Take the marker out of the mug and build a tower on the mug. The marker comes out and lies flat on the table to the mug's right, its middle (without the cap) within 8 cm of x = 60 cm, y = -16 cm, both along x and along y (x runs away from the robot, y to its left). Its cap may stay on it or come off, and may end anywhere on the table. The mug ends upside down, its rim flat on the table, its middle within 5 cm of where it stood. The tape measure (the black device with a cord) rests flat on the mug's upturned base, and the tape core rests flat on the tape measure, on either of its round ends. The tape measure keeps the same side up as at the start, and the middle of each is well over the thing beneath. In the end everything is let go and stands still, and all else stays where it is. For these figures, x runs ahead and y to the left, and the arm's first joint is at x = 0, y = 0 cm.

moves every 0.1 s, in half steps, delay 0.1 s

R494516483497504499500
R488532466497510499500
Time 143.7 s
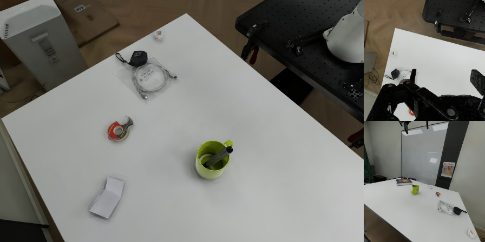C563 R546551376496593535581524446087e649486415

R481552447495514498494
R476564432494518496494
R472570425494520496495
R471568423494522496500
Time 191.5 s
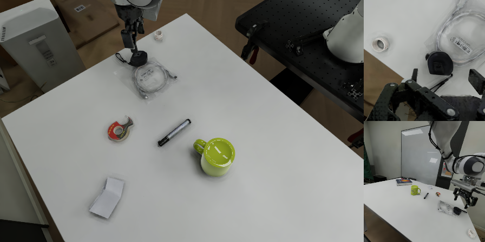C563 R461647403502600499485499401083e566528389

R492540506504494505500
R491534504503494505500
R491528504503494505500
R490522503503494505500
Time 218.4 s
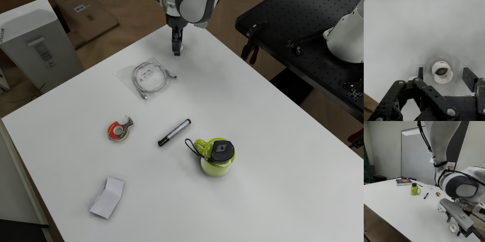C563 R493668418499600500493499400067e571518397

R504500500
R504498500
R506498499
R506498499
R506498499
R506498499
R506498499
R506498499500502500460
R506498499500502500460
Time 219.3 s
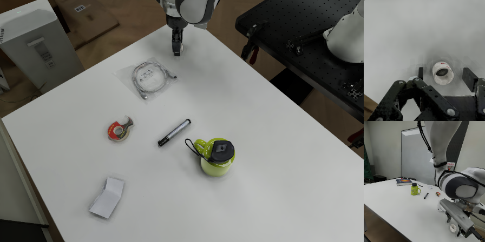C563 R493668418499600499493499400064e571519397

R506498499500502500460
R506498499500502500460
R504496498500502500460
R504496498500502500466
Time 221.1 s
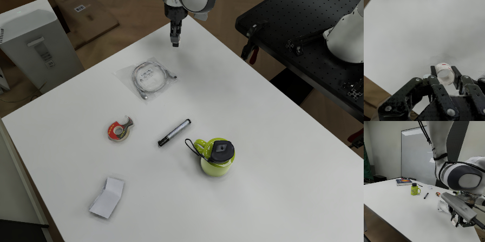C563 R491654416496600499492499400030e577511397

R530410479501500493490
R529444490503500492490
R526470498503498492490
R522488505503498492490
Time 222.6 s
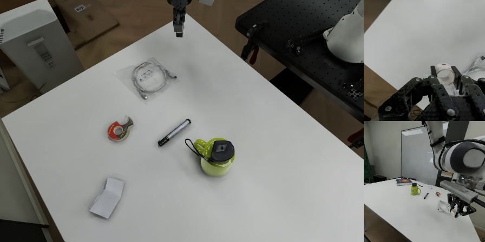C563 R495643413499600499493499400030e585503396

hold
hold
hold
R496502500
R496502500
R496502500
R496502500
R496502500
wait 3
R498504501
R506500477
R512494452
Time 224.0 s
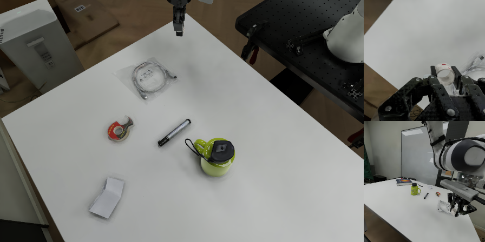C563 R495642413499600499493499400030e586503395

R519488426
R527482409
R535476403
R535478430
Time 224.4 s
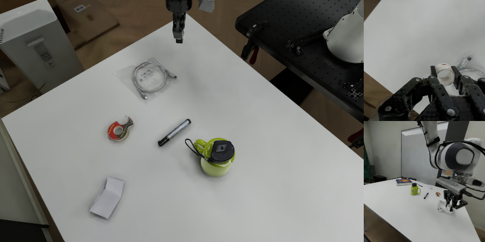C563 R496641401500600501493500400030e587502392

R538476432
R540476431
R544474421
R538478432
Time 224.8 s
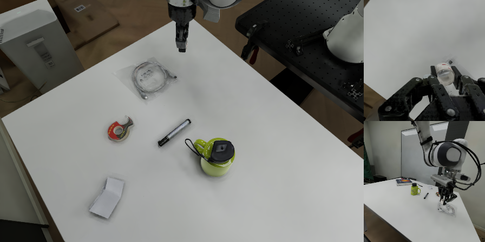C563 R498639390500600501493501400030e590500389

R540476427
R541476424
R544474416
R538478432
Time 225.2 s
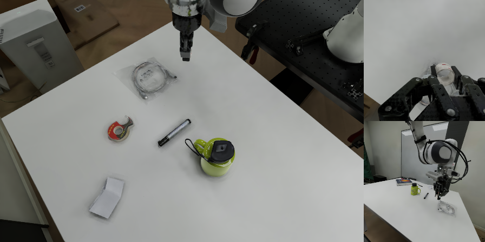C563 R501636379500600501493501400030e594498386

R539478430
R540478427
R543476419
R536480433
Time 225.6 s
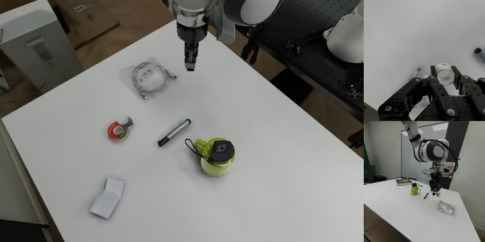C563 R505634367499600501493501400030e597497384

R537478431
R538478428
R539476421
R535480434
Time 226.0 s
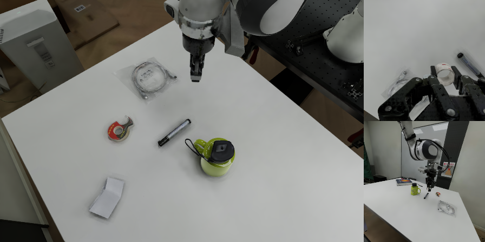C563 R508632356499600500493500400030e600496382

R533478431
R531476427
R531474418
R525478432
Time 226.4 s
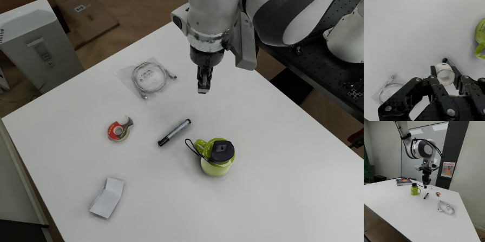C563 R512630347499600500493500400030e602496381

R524478430
R525478428
R526476416
R522480431
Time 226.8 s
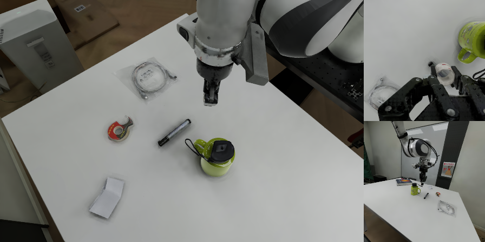C563 R515627334499600500493500400030e604495378

R523482429
R523484424
R524484417
R519488430
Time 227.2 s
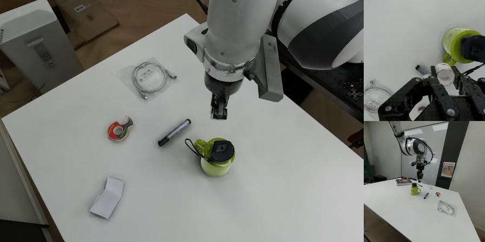C563 R519623323499600499493499400030e605496376

R516506437
R511522446
R507530450
R506532453
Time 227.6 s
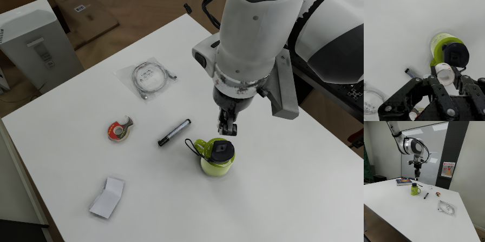C563 R522623315499600499493499400030e606496373

R503528461
R500526469
R499526476
R498526479
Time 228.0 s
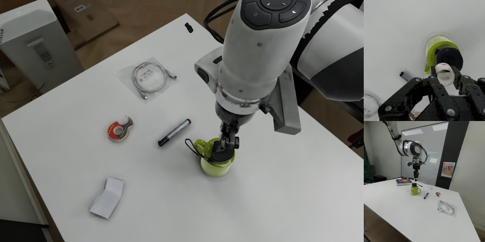C563 R523626311500600501493501400030e604498370

R498526479
R499526476
R499526476
R498524477
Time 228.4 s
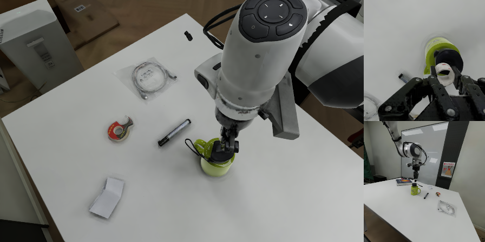C563 R523629310500600502493502400030e603500369

R497518479
R495514480495502503490
R496512482495502503490
R496510482495500503490
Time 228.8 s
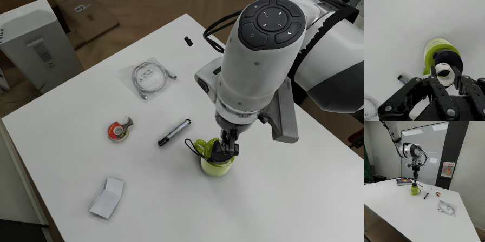C563 R523630310501600502492502400030e603500368

R496510482495500503490
R496510482495500503490
R496510482495500503490
R496512482
R497512484
R497510486
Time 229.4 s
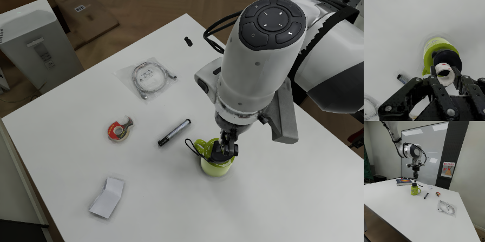C563 R523630309500600501493501400030e603500368

R498508487
R498506487
R498506487
R499506489
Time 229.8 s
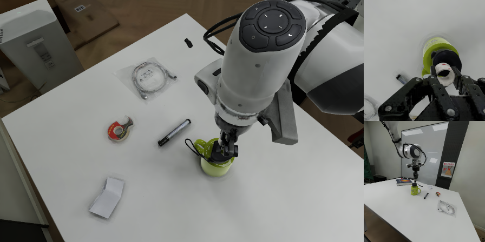C563 R523630309499600501493501400030e603501368

R500506491
R499506494
R500504496
R500502496
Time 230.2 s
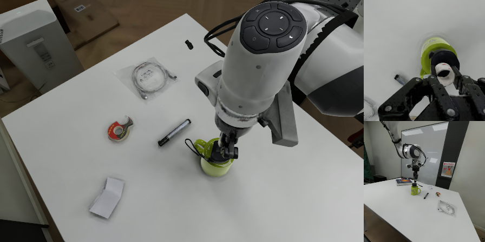C563 R523631308499600500492500400030e603501368

R500502496
hold
hold
hold
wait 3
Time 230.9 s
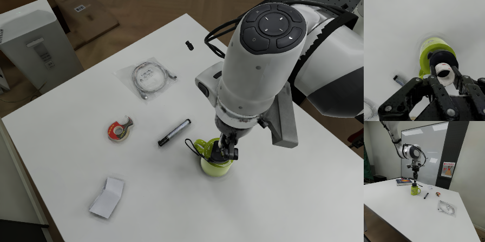C563 R523631307499600500492500400030e602501367

hold
R500506500
R499512498
R498518496
R497522495
R496522493
R496522493
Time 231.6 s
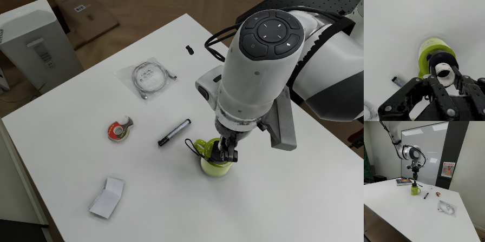C563 R523634307499600500492500400030e602502366

R497514495
R496508497
R497502499500500500524
R497498499500500500524
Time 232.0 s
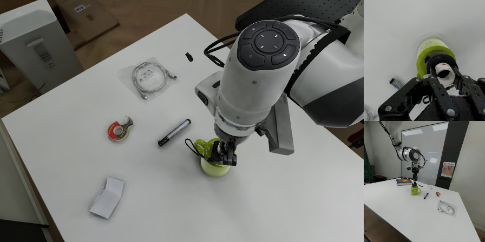C563 R523636306499600500492500400030e601503365

R498498501500500500524
R498498501500500500517
R499500503500500500507
R499500503
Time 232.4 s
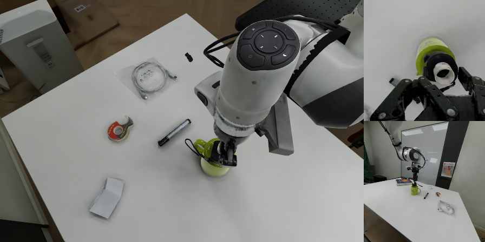C563 R523636306499600500492500400054e601503365

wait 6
R500478500
R502456499
R505418502
R512382510
R528362524504498498524
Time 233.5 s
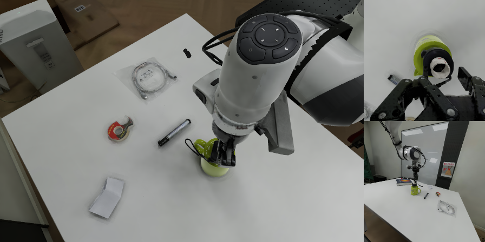C563 R521630304498600498492498400054e603501367

R539356539504498498524
R542380544505500497531
R545408547505502497521
R541448542508502498511
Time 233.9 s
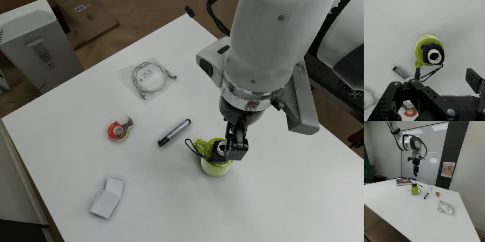C563 R523611305499600496493496400085e608495374

R534476537508502498500
R528492531508502498500
R524496526508502498500
R520494523506502499500
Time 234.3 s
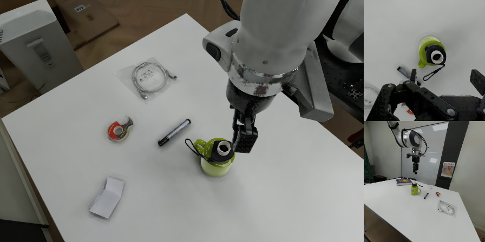C563 R525609307499600497493497400087e610493377

R519492522506502499500
R519492522506502499500
R519490522506502499500
R519490520506502499500
R519490520506502499500
R519490520506502499500
R519490520506502499500
R519490520506502499500
R518490518
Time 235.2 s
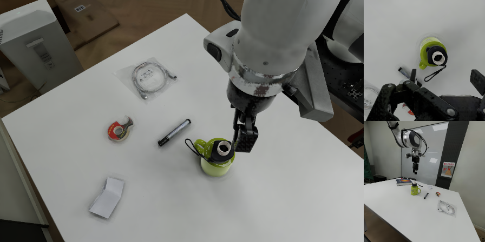C563 R525609308499600498493498400087e610493377

R513492514
R509494509
R503498505
hold
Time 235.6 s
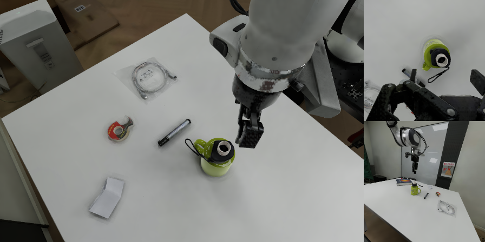C563 R527608310499600499492499400087e612492378

hold
hold
hold
hold
